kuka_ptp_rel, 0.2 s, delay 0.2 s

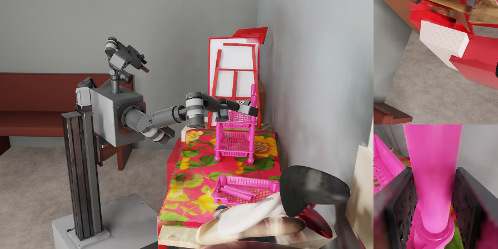R joints 51 31 109 100 -2 -10 -63, 640 -453 317, 91 17 -38, 18 -98 0, 22. L joints -24 68 -56 -101 -64 137 -24, 484 407 438, 78 3 -63, -30 -86 -42, 86. Torso joints 410. Base. Head -47 33. Camera -759 -1814 947, 54 77 -34, 81 -58 0

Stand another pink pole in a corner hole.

R: PTP_REL {A1 -0.79, A2 -0.80, A3 0.71, A4 0.16, A5 -0.73, A6 -0.09, A7 0.03}
R: GRIP(17.7)
